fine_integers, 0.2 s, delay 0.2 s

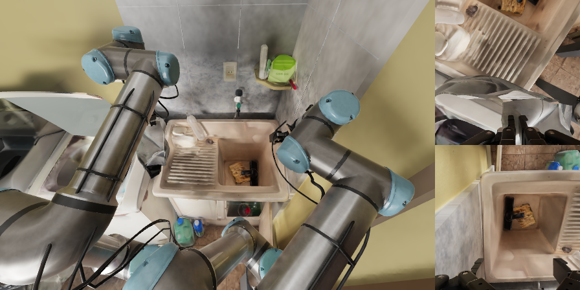R 379 -265 854, 46 3 -89, 0 100 4, 88. L 452 260 890, -5 6 -100, -86 -50 1, 9. Camera -75 -32 1354, 66 4 -75, 4 -100 -2
37946,-26510,85422,66,26583,490,8756,45217,25988,89001,-26980,15497,1217,870

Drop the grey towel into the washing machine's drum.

37947,-26511,85424,65,26583,490,8760,44374,29783,95654,-20081,17884,3612,33
